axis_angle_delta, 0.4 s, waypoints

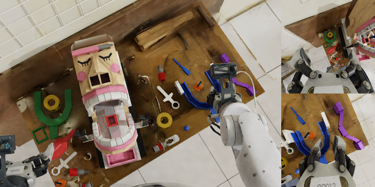R 411 -305 20, 64 -11 -76, -17 -98 0, 34. L 346 237 233, 79 -13 -60, -14 -99 3, 126. Camera 175 1 1114, 25 -6 -97, -25 -97 0

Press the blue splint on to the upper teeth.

right position: 0.0 0.1 0.0; rotation: -0.66 0.07 -0.75 0.3; gripper: 0.5
